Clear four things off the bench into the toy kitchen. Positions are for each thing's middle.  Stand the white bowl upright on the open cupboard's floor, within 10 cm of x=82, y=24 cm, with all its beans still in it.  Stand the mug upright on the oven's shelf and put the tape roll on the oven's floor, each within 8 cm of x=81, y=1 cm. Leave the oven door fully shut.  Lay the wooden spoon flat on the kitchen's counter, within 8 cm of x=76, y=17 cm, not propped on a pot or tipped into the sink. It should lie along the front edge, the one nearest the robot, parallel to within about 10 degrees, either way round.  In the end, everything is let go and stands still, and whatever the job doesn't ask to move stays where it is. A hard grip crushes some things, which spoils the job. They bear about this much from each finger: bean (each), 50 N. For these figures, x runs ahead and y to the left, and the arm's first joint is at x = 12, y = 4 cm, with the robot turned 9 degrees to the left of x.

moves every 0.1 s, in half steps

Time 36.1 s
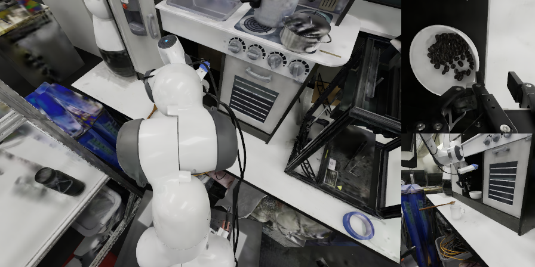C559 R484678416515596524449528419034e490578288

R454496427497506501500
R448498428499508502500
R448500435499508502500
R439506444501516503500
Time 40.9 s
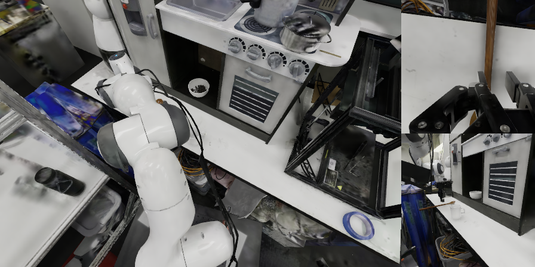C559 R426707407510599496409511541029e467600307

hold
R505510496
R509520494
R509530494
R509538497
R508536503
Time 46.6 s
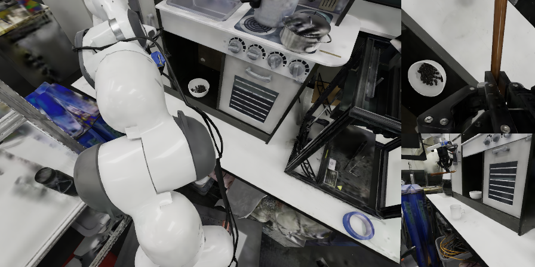C559 R455640398520598510405521479011e480572277

R586368474507452483490
R586368474507452483490
R586368477507452483490
R587366480508452481490
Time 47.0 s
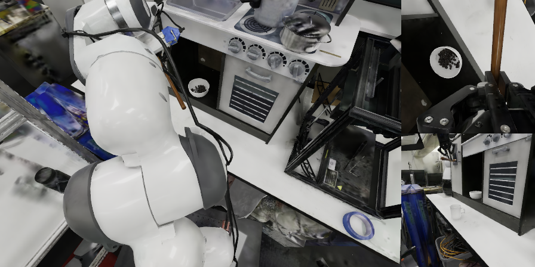C559 R466620394521596517414527457011e483568267

R587364483508452481490
R586362484508454481490
R587360487507454483490
R586360489507454483490
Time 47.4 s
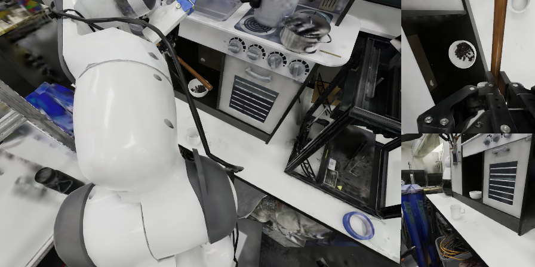C559 R478599389522594525429534438011e485566259

R585368500506456485490
R584378509506460487490
R582402530504468491490
R581420549505474493490
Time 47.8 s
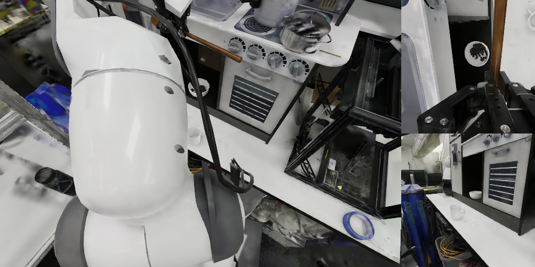C559 R490581388523592532445539426011e487566257

R576450572502482497490
R572470593501490498490
R558486591
R554496598
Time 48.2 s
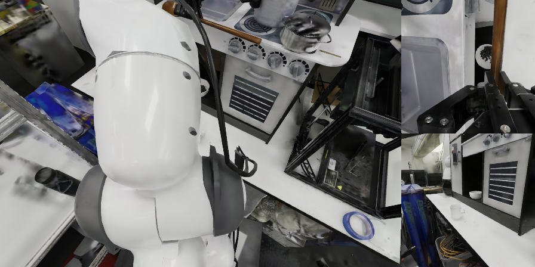C559 R500576395522592533451540423011e488568265

R550498593
R546498585
R541502574
R533508564
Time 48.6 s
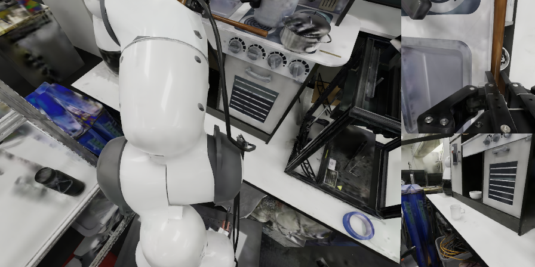C559 R506577404522592533451539422011e490571276

R526510554
R518508541
R515508535
R513508531
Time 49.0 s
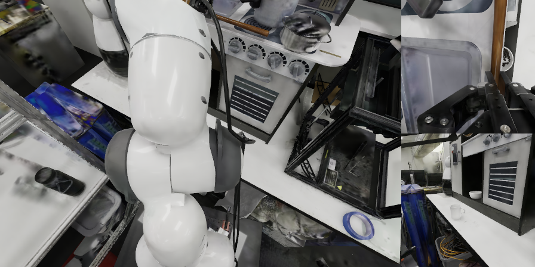C559 R508580408522592532451539422011e490573280

R513510531
R512510528
R512512528506500499490
R511512527506500499490
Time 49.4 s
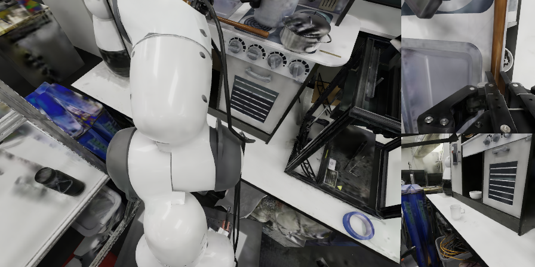C559 R508581408521593531451538422011e490573281

R511512527508500498490
R509510526508500498490
R510508524508500498514
R511504520507500500512
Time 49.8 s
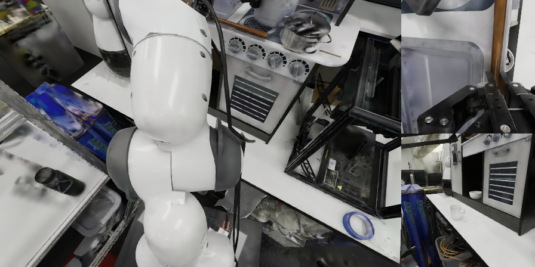C559 R508582409521592532451538422015e490573281

R509502518507500500512
R509500518507500500500
R509500518506500499500
R507502515
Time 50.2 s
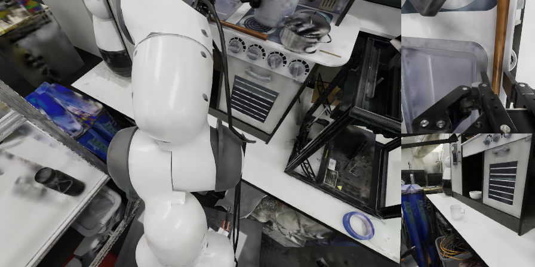C559 R509582411521592533451539422023e491573281

R503502509
R500502507
R498502503
hold
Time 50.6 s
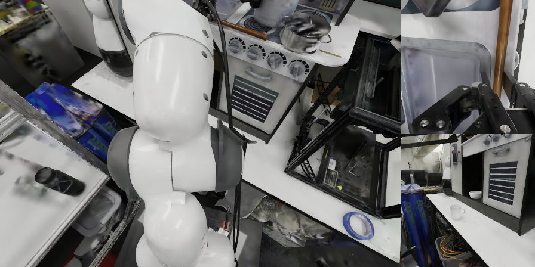C559 R510583411522592534451540423023e491573281

hold
hold
hold
hold
hold
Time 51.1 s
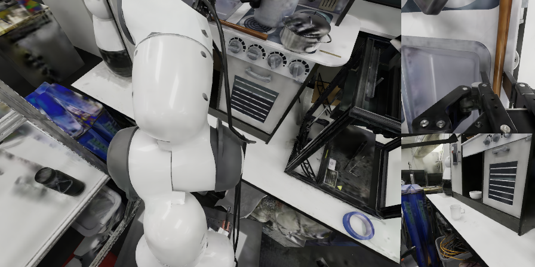C559 R509583412522592534451540423023e491573281

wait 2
R498484496
R496470492
R493462464
R494460435
R497470434
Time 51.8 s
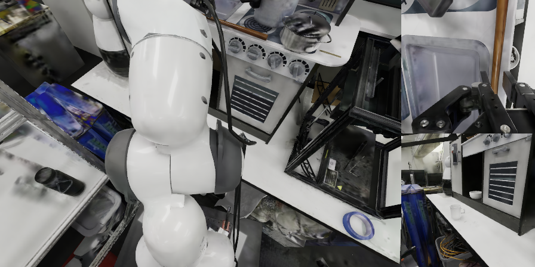C559 R508578409522591536451542423023e490572278

R499484414
R501500401
R504512386496502499500
R503514407
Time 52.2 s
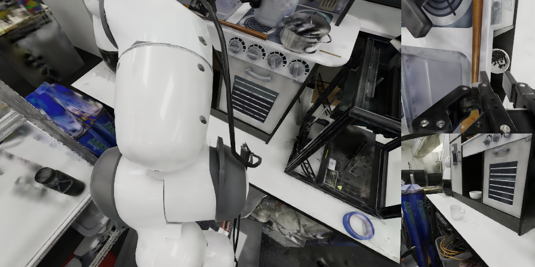C559 R509576398522591534451541423023e490568268

R513522411504500498500
R521534413508500496500
R527538419509500494500
R541550424511500491506
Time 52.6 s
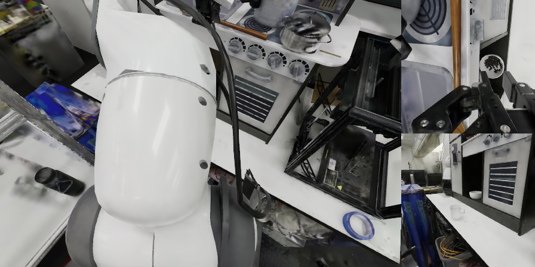C559 R511578388522590537451543424024e490565253

R552558432516500487506
R558564441517500485505
R565570448520500482500
R569570453521500480500
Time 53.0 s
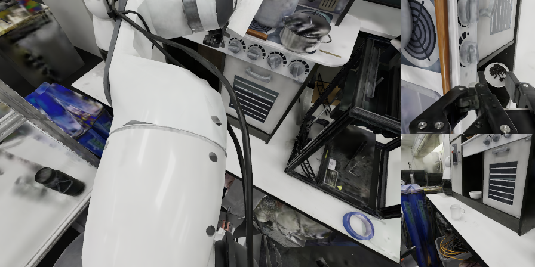C559 R520587382526586545452552429029e489565238

R570570458522500479500
R554554464515500481500
R553552466516500480500
R555550470519500479500
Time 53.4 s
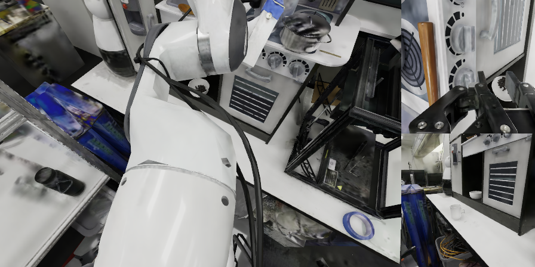C559 R529596379531579553456561434029e489566228

R565554469522500479500
R551544472517502483500
R547540471516502484500
R540532477515502486500
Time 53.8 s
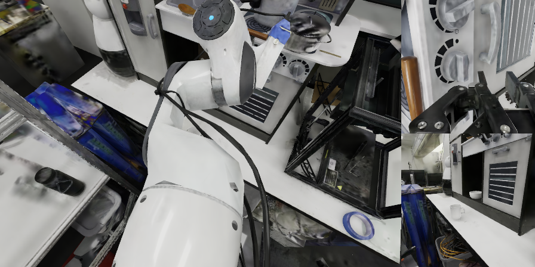C559 R537604377535572559461569439029e488568223

R539528478515502486500
R537526482514504487500
R531520483512504489500
R525514485510504490500
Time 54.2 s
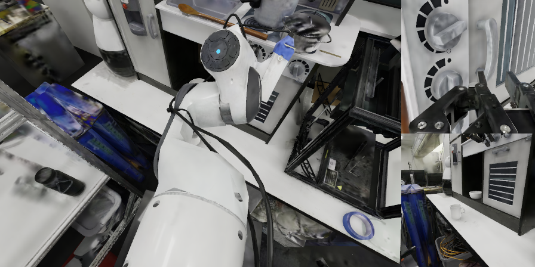C559 R542610375538567563463574444029e487568221

R521508488510502490500
R517504490507502490500
R517504490507504490500
R516502491506504492500
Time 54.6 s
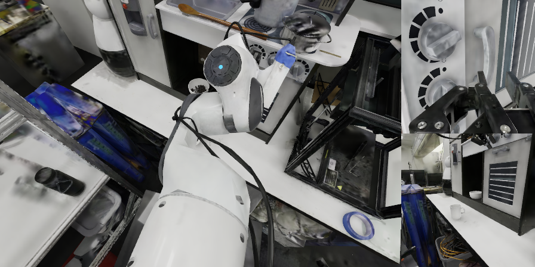C559 R545612374539564566465576446029e486568221

R516502491506504492500
R513500492505504493500
R509496494503502492500
R506492495502502494500
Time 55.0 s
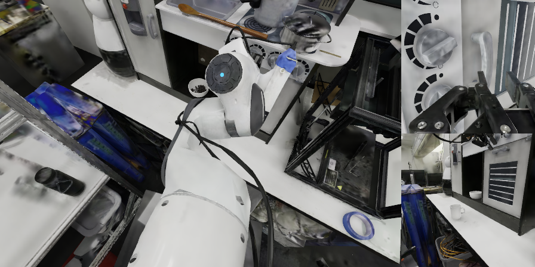C559 R546614373540563566465578447029e486568221

R505490496502502494500
R505488496502502494500
R505490496502502494500
R502492497
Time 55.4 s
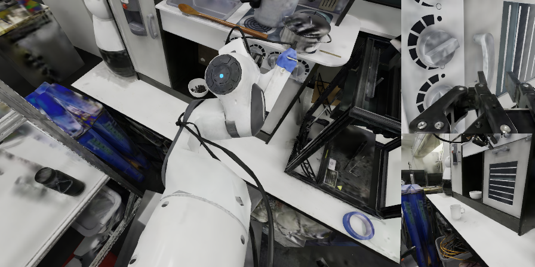C559 R547613373541562567467578448029e486569220

R501494498
hold
hold
hold
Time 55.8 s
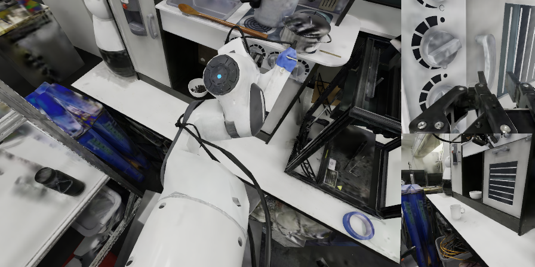C559 R547612373542561567467579448030e485569220

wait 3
R502504504
R504506505
R510514514
R514522522
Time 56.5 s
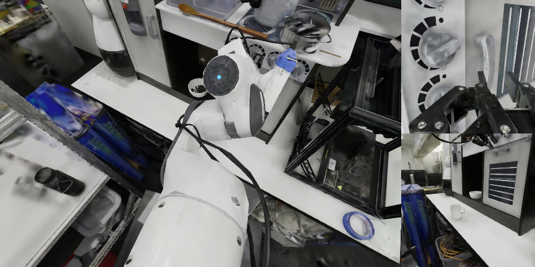C559 R547613373542561567467579448030e485568221

R519530532
R523536540
R524536543
R525532544
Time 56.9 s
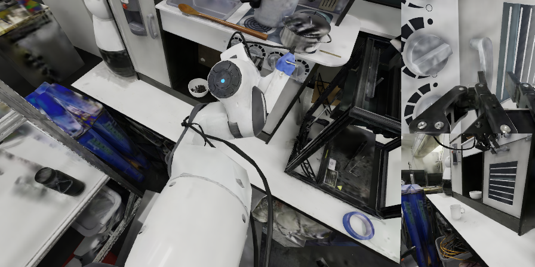C559 R549618376542561567467579448030e486567225

R522520539
R519518532
R513518526
R510516521
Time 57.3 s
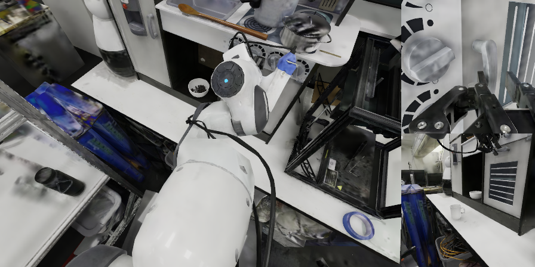C559 R551619379542561567467580449030e487566229

R506512519
R504510515
R502510511
R501508506496496499500
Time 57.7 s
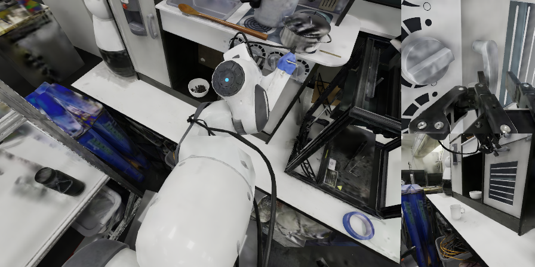C559 R551620380542561567467579449030e487566230

R496508492494490501500
R491508482492484502500
R485510463487474501500
R478510444483466500500
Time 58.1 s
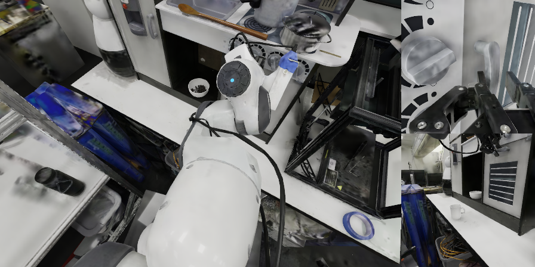C559 R552620379539562568472578444030e490566228

R475512420477458499500
R472512403475452497500
R473512394473448493500
R476512391474446492500
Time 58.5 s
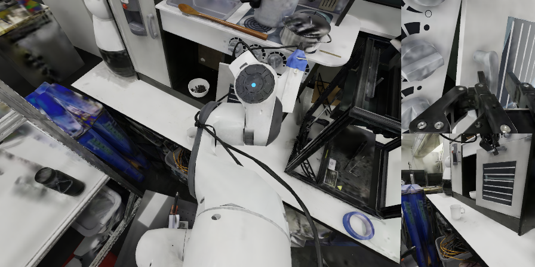C559 R552620369530568567489572431030e496570216

R482512393482446487500
R488512394490444483500
R494512399496444481500
R502512399501444477500
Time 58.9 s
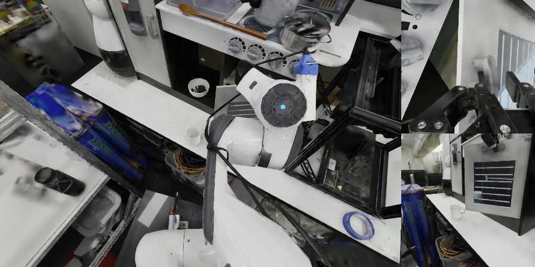C559 R555620355523569568513567427030e501579201

R512510406507444476500
R517510412511444474500
R523510421515444474500
R526510428520444475500
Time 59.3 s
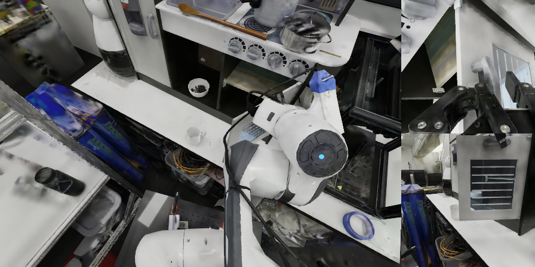C559 R564619342519563576539566435030e506592186

R524498441518450481500
R520484450516458487500
R511466464511468495500
R510450471506476499500
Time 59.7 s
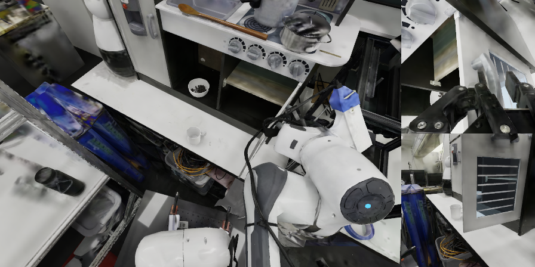C559 R570616333514556582552566446030e511606177

R507456483503482502500
R503468492501484503500e551544494
R492486502499484504500e544534499
R485498507499486504500
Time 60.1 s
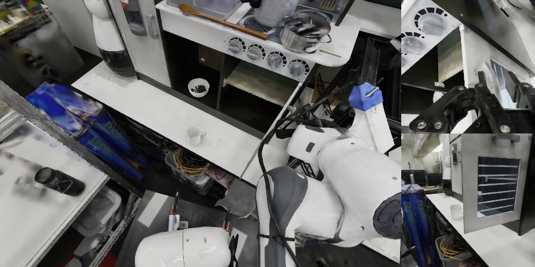C559 R573610330513554583554567448030e513610176

R483506507499486504500
R483510507498488503500
R483510507498488503500
R484510509498488503500
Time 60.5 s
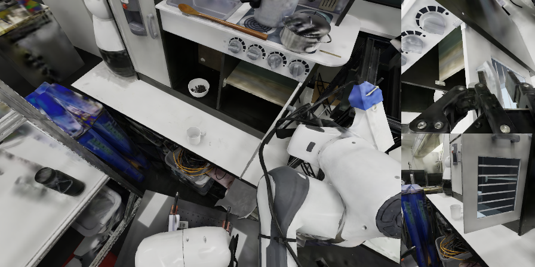C559 R572610330511555583554566449030e514610176

R487508508501490503500
R494506505501492503500
R498504503
hold
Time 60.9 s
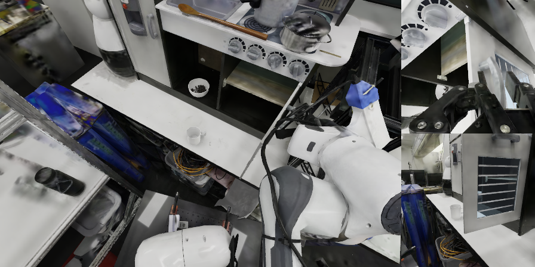C559 R571611331507555583556567451030e517612176

hold
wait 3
R508506491499504504500
R516510484502508508500
R536520466502518518514
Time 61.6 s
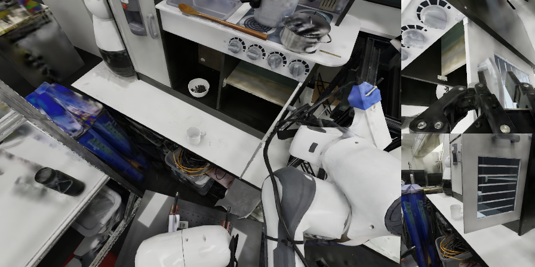C559 R572611331507555583554568451031e517613175

R551530448504526529514
R542524454503524527511
R544526447506526531500
R545528446505530535500
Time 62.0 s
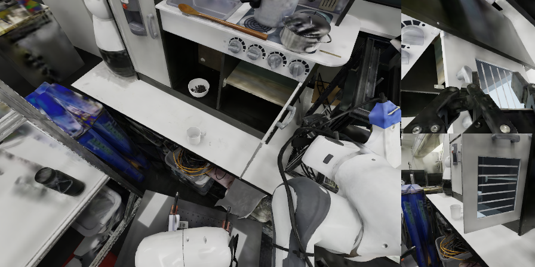C559 R580615324509555583540574447044e514614174

R538526456506526531500
R544530450504528532500e467506487
R549532446505530535500
R542526454504526532500
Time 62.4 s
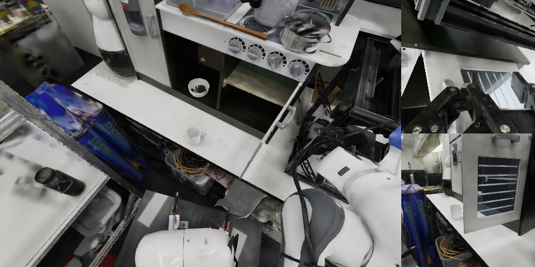C559 R587620317512555583522580444044e510615172

R546528447506528533500
R551528443507532536500
R543524452504528532500
R548528448504530532500
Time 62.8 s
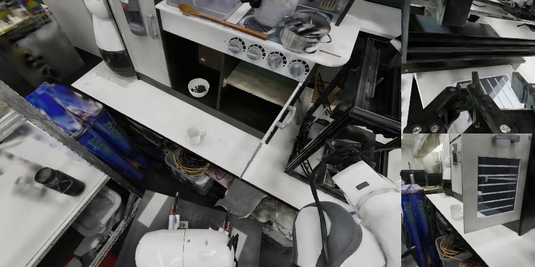C559 R595624310514554583503584445044e507616171

R553532444502532536500
R546528451501528530500
R554532447502530533500
R559534443499532536500
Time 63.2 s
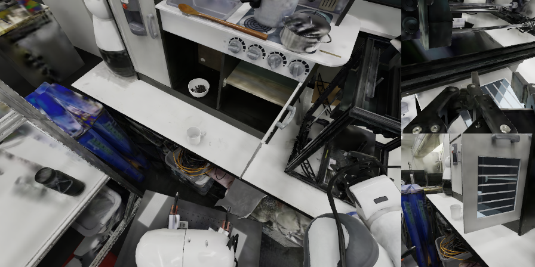C559 R601628303515554583484584448044e505616170

R551530450500528532500
R555534445499530533500
R560536442499534536500
R551532448498530530500
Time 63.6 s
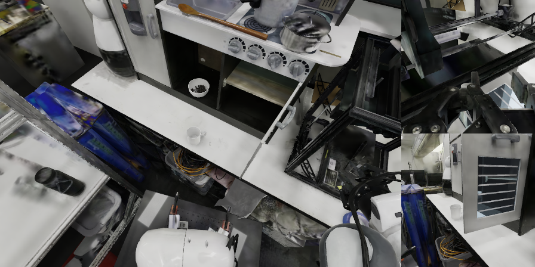C559 R609632296517554582465581453044e505615171

R556532444497532532500
R559534439498532535500
R551530448498528530500e495468514
R557532442499530533500
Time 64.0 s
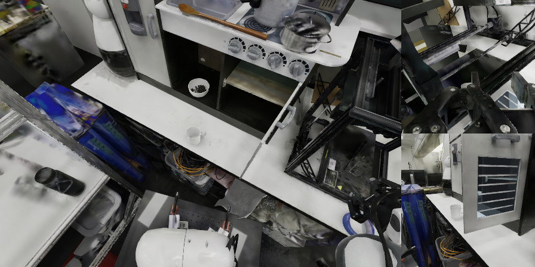C559 R617637289519556581449576460044e505613172

R560534442499534536500
R551528450500528532500
R557534452500530532500
R562538453499530533500
